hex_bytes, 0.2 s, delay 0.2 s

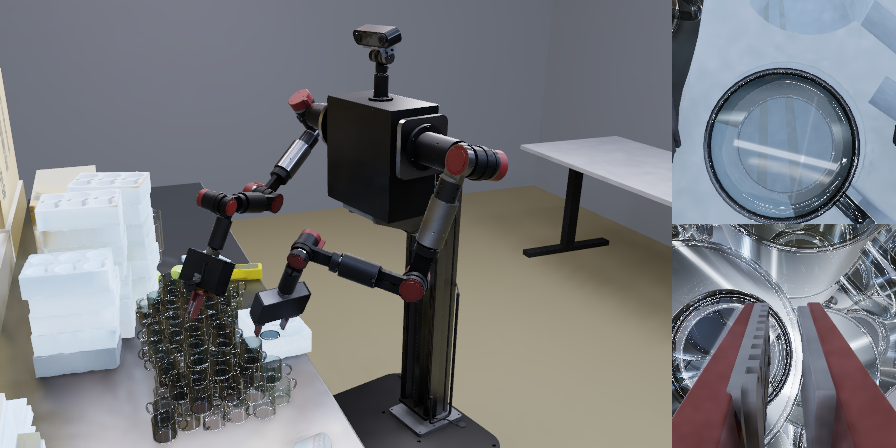R -373 819 1570, -32 87 -38, -77 0 64, 9. L -177 886 1611, -29 86 41, 84 2 55, 69. Base. Camera 964, 0 34 94, 100 0 0

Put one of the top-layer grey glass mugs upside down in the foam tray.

8018027D17F77EF801F978318137B77FB80B7FC000800800800
